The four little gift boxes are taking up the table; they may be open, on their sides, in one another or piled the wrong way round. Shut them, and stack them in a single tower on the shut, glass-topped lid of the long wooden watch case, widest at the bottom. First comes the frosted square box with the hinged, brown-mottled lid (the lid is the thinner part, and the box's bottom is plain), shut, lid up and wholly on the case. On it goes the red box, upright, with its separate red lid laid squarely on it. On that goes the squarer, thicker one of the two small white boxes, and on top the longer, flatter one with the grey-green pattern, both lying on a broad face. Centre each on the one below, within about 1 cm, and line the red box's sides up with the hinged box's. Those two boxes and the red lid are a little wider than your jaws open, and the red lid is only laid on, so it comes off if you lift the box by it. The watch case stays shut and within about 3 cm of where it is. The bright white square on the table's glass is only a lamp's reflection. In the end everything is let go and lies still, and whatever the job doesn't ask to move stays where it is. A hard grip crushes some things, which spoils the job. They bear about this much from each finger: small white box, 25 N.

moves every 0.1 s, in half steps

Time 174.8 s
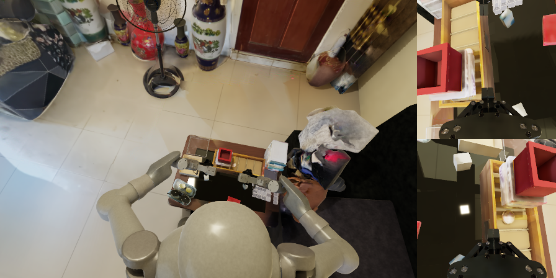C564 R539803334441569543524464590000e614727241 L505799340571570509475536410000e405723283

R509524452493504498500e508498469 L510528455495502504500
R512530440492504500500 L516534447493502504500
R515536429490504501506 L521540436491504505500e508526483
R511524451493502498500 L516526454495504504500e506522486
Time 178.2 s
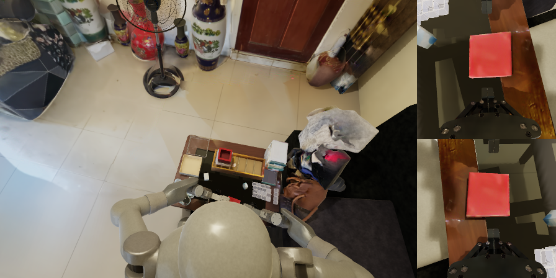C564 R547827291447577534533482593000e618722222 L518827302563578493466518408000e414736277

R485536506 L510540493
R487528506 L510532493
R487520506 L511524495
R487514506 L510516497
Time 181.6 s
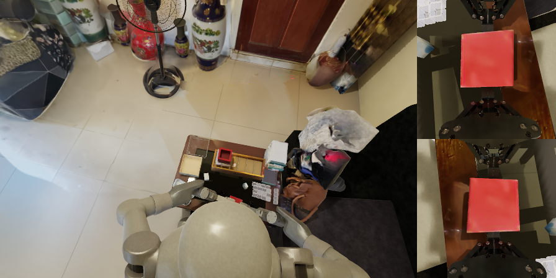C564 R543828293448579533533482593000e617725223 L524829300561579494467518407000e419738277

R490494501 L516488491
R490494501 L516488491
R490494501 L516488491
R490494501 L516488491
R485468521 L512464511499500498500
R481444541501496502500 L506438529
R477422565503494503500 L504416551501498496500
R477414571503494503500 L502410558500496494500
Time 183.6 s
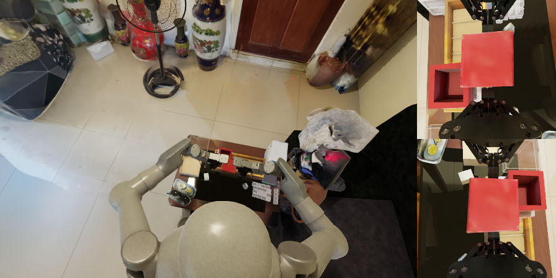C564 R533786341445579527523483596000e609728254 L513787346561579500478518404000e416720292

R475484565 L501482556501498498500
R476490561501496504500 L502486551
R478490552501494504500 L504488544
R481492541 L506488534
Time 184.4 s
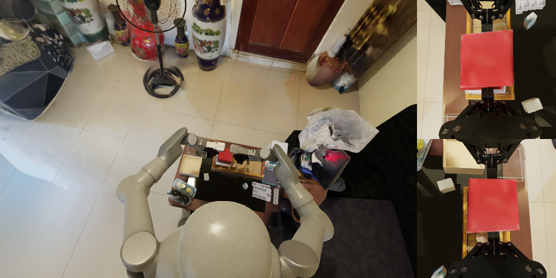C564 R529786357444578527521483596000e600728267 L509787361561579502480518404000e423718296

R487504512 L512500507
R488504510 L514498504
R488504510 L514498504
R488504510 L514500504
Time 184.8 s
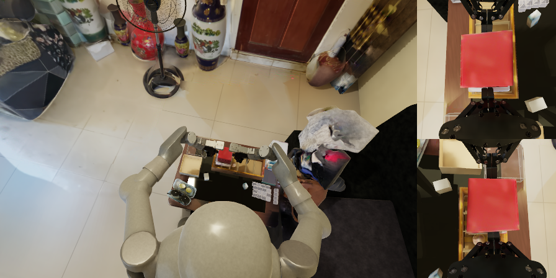C564 R529788359444578527521483596000e598728269 L509788363562579502480518404000e425718297

R486502510500496500500 L514500504
R488500508 L513498502
R488498503 L514494498
R489496499 L515494494
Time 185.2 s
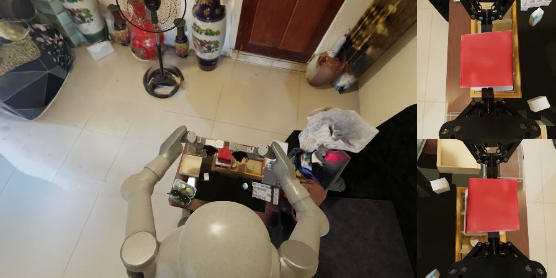C564 R528789360444579526520483596000e596728270 L509789364562579502481518404000e427718298

R489496499 L515494494
R489496499 L515494494
R489496499 L515494494
R489496497 L517494493
R489496497 L517494493
R489496497 L515494494
R491502496 L517498493
R493508496 L519502493
R493508498 L520500490
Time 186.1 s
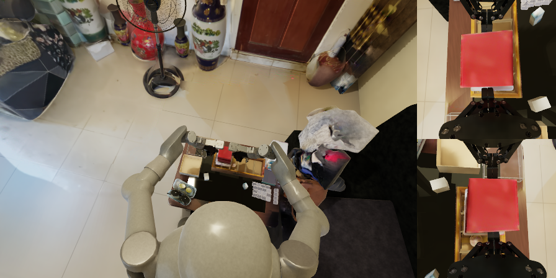C564 R529789360444578526520482596000e596728270 L509790364562579502480518404000e428718298

R493508496 L518502491
R491508496 L516504491
R491510496 L516506491
R489508497 L515506494
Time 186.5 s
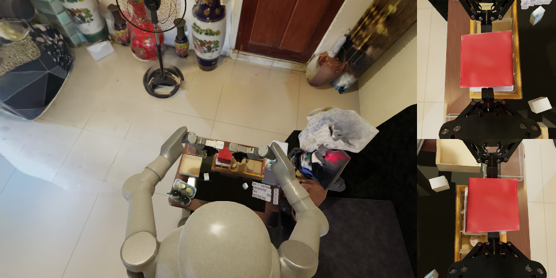C564 R529791360444579526520483596000e596729270 L509791364562579502480518404000e428718298

R489506497 L517504493
R489506497 L517502493
R489502497 L514498492
R489500497 L514496492
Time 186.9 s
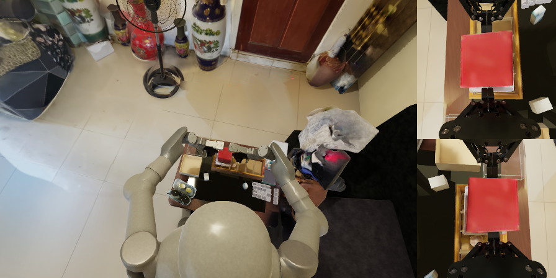C564 R529792360444579526520483596000e596729270 L509792364562579502480518404000e429719298

R489500497 L514496492
R489500497 L514496492
R489500497 L514496492
R489498497 L514496492
R489498497 L514496492
R489500497 L514496492
R496498499 L505498496
R502498501 L496500501
R512496499 L488498503
R522496496 L481494506
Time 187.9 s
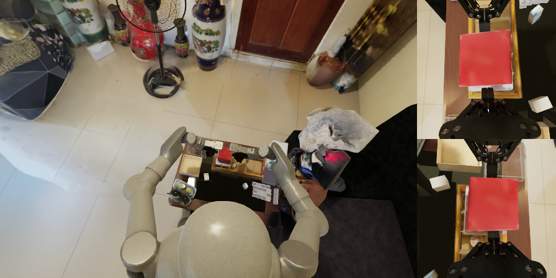C564 R530792360443578526519482597000e597728270 L508792364563578501479518404000e428719297

R536492481500496492500 L470488496499496504500
R541490463499492484500 L465484485498494509500
R539504449497488476500 L470498467499492517500
R533518443497484470500 L474516453498490523500
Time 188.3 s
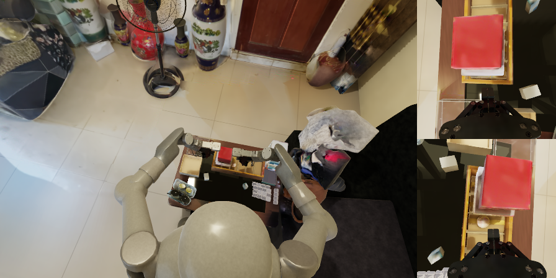C564 R536791354450584522512481597000e602726267 L501791362556583503483515403000e421718296

R528524440497482468540 L482526445496492524540
R525524441497482468540 L482528445495490526540
R525526441497484468540 L485530448495490526540
R523528441497482468522 L489534449496492524533
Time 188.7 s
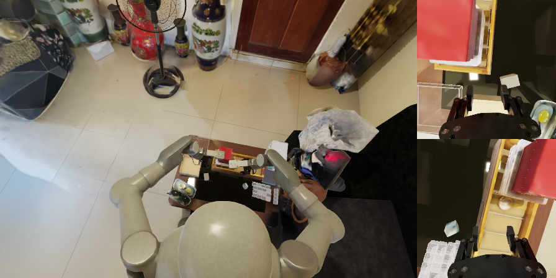C564 R542797341471595515494483598045e606723266 L497798350537593504490508401045e417718294

R523532443497482468509 L489540455496490524520
R522536446497482468500e506478515 L492544459495490524510
R521542450497482468500e500478521 L496548464495490526500
R523544458496482466500 L497552470497490526500
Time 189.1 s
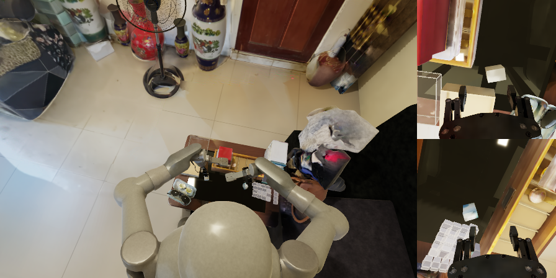C564 R547805330493599510478488597050e606720269 L494807342519598503497504400060e422720294

R517546464496484470500 L498552478496492522500
R509542473497486476500 L499546484495492518500
R508536479498490480500 L499536490496494516500
R502520487499494488500e488484524 L502520493498498509500
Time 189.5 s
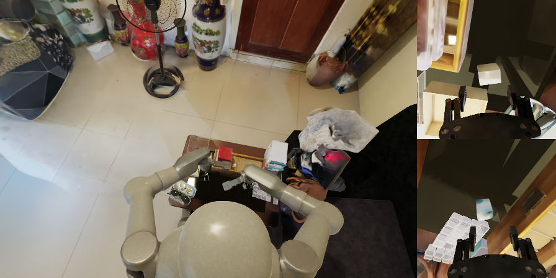C564 R549813324508599508468495594050e602721272 L493816339506600501502501400060e430723295

R504518491499496490500e489480526 L501516496500498508500
R511516501501494487500 L498518499500496508500
R505518496499494490500 L501518496498496507500
R503514495500496492500 L499516498500496506500
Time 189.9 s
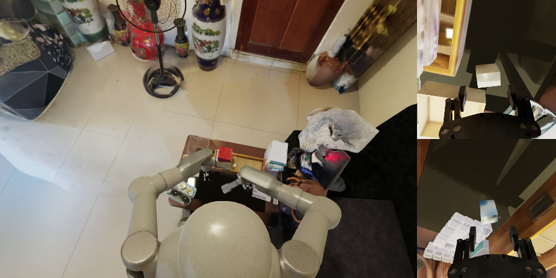C564 R550816324515599509464497593050e599719276 L493819339501600500505500400060e433724295

R503514495500496492500 L501512498500498506500
R505512494498496494500e487486520 L501512498500498506500
R505512494498498494500e488482522 L501510498
R509508502502498491500 L501510498499498504500
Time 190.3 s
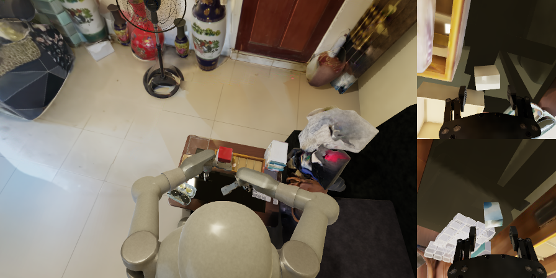C564 R551819322519598508462499592050e597717279 L493821338498600500506500400060e436724295

R502508499500498494500 L499510498
R502504499 L502504499
hold
hold
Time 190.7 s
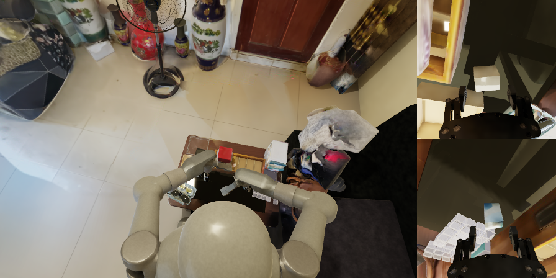C564 R550820322520598509461500592050e596717280 L493822338496600500507500400060e438725295

hold
L504520499
L506542498
L505544494
L503536495
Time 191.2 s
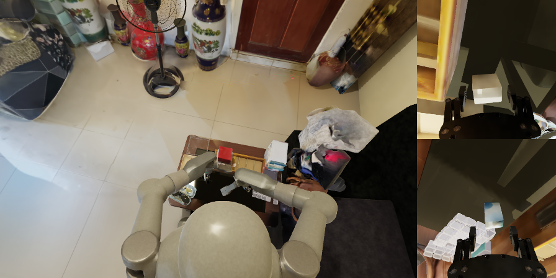C564 R551820322521597509461500592050e596717280 L494829338496600500506500400060e442728294

L502524499
L502518499
L502508499500500500495
L500502500500500500495
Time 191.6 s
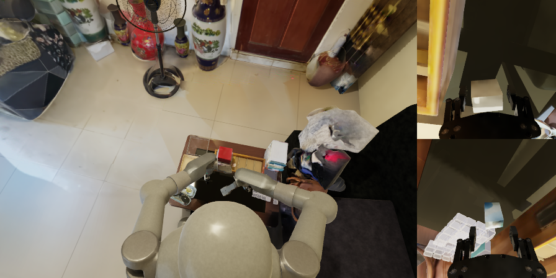C564 R551820322521597509461500592050e596717280 L494832338496600500506500400059e444729293

L501500502500500500491
L501500502500500500491
L502500499500500500491
L502498499500500500491
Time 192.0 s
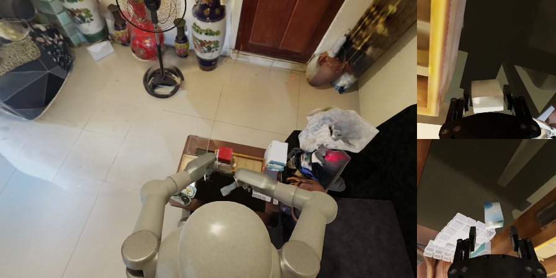C564 R551820322521597509461500592050e596717280 L493832338496600500506500400046e444729293

L500498500500500500491
L502500499500500500491
L500500500500500500491
L500500500500500500491
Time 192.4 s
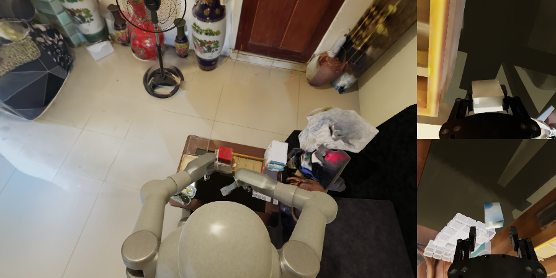C564 R551820322521597509461500592050e596717280 L494832338496600500506500400036e444729293

L500500500500500500491
L498500501500500500495
L498500501500500500495
L500492500500500500495
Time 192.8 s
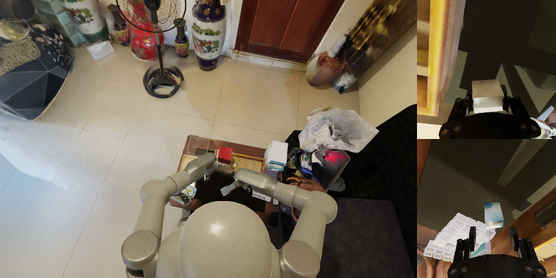C564 R551820322521597509461500592050e596717280 L494832338496600499506500400036e443729293

L500482500500500500506
L501464502
L499452504
L501468504
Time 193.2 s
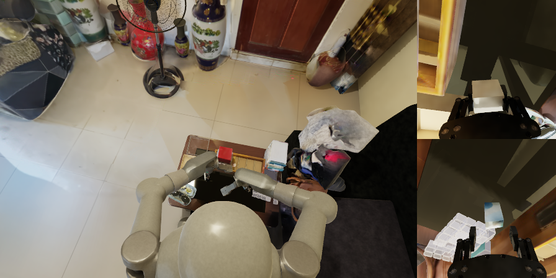C564 R551820322521597509461500592050e596717280 L494825338496600499507500400036e440726294

L499488504
hold
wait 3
L502474499504498484500
L502448499506496469500
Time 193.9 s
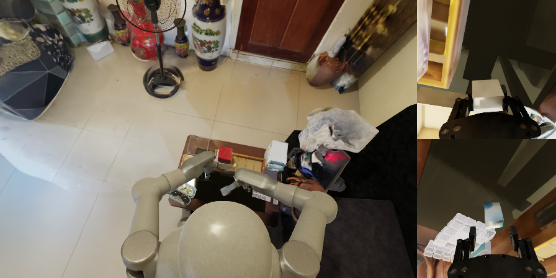C564 R551820322521597509461500592050e596717280 L495821338504600501507501400036e434726294

L492438502507494465500
L494438502507494465500
L498438499508494462500
L496438501508494462500
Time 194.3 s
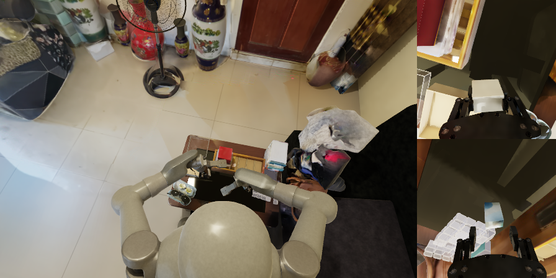C564 R551820322521597509461500592050e596717280 L495807338530595507511504401036e415726287

L493440498507494465500
L496440499507494465500
L498440499507494465500
L496440501507494465500
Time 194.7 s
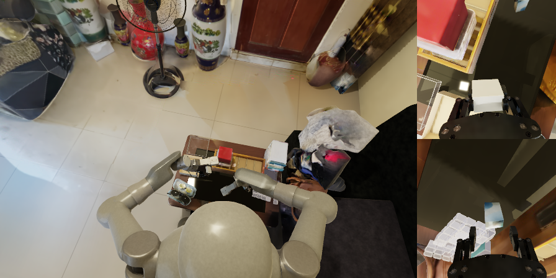C564 R551820322521597509461500592050e596717280 L495794338553583513516505401036e403727277

L499442504507494465500
L503444510507494465500
L513450517507494465500
L522456525507492465500
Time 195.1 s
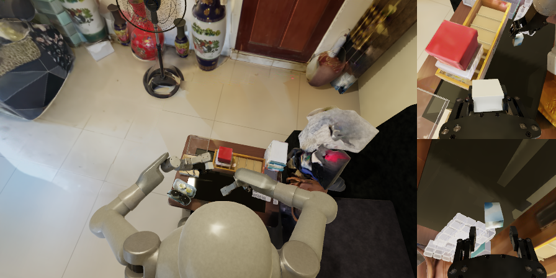C564 R551820322521597509461500592050e596717280 L497783340571568518519506402036e397727271

L530470533507492465500
L536480539507494465500
L543490540506494463500
L543496542506494463500
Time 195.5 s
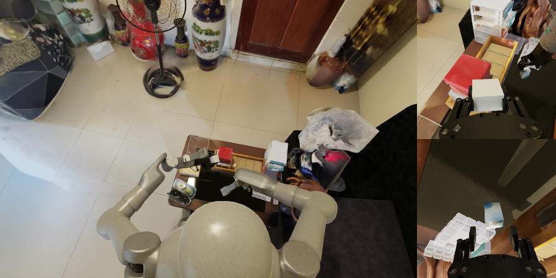C564 R551820322521597509461500592050e596717280 L506777349587542525525505403035e403734269

L543504542505494465500
L546504543505494465500
L545504541505494465500e578540511
L540508536503494468500
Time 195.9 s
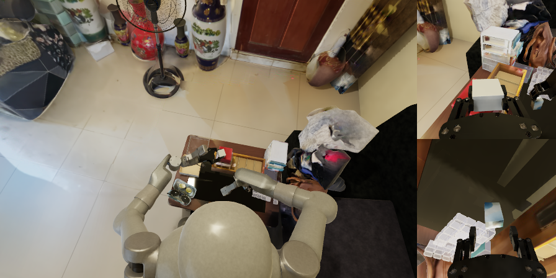C564 R551820322521597509461500592050e596717280 L515776357594518529529503404035e415740271

L528508525502496477500
L520516517500496485500
L514518519501496489500
L513520515502498491500
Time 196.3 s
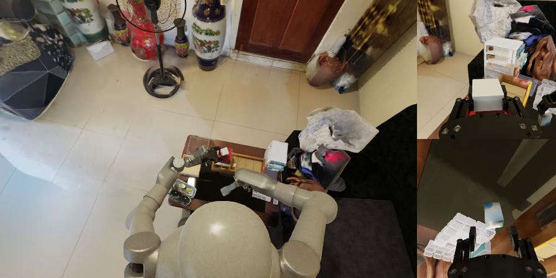C564 R551820322521597509461500592050e596717280 L519780360595508531531501405035e425743274

L508514514500498494500
L508510512500498494500
L507508509
L504510505
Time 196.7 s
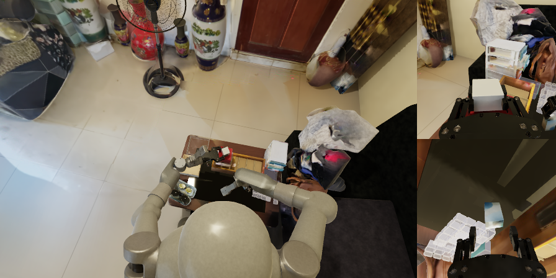C564 R551820322521597509461500592050e596717280 L521782362595504532532500405035e431743276

L499512504
L499508502
L501504502
L501504502
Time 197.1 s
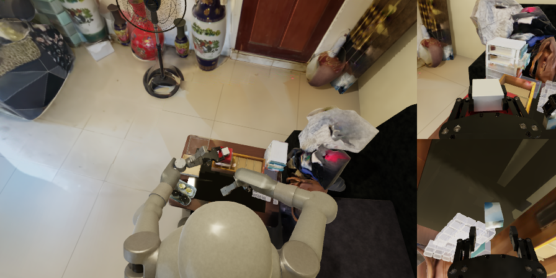C564 R551820322521597509461500592050e596717280 L521784362595504532532500405035e432743276

L501504502
hold
hold
hold
R501524504500496500496 L499504502
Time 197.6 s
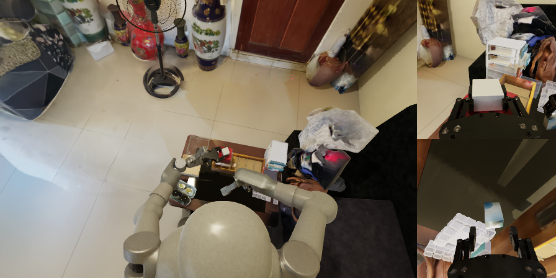C564 R551820322521597509461500592050e596717280 L521784362595504532532500405035e433743277

R500546508500492500500 L499506502
R500552500498494501500 L498506501500500500523
R501546496 L500504500500500500523
R501532496 L500502500500500500516
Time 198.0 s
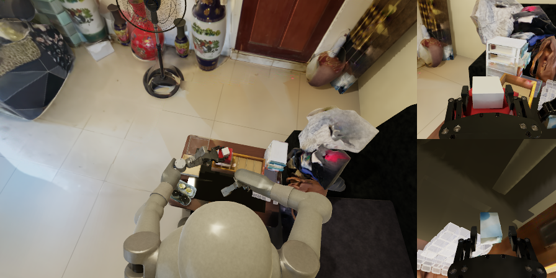C564 R552829324521597510458500591047e593721279 L521785362595504532532500405055e433743277

R498522494
R497512497500500500495
R496506495500500500495
R497502497500500500492
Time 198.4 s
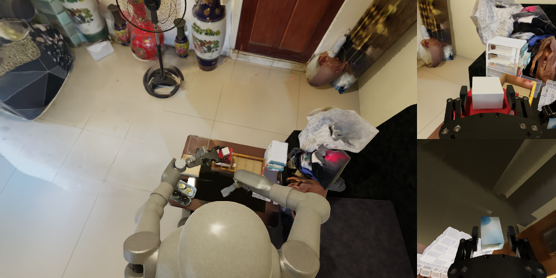C564 R552830324521597510458500591042e592722279 L521785362595504532532500405057e434743277

R497502497500500500492
R497502497500498500492
R497502497499498502492
R497502497499500502492
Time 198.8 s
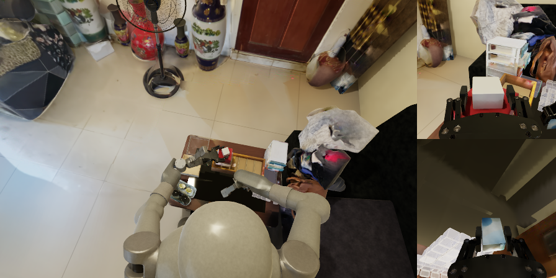C564 R551831324520597509457500591032e592722279 L521785362595504532532500405057e434743277

R500500500500502500492
R500500500500500500492
R500500500500500500495
R500500500500500500495
